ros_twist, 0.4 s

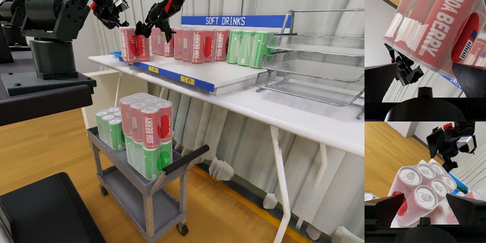R 408 109 186, -12 91 -41, 80 33 50, 86. L 406 261 183, 18 -93 -33, 83 32 -46, 86. Camera -86 -667 205, 61 65 -45, 73 -68 2

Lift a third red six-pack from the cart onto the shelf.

right_twist: {linear: {x: -0.005, y: 0.044, z: 0.022}, angular: {x: -0.27, y: -0.60, z: 0.25}}
right_gripper: {position: 0.086}
left_twist: {linear: {x: -0.002, y: 0.019, z: -0.001}, angular: {x: 0.02, y: 0.00, z: 0.24}}
left_gripper: {position: 0.086}
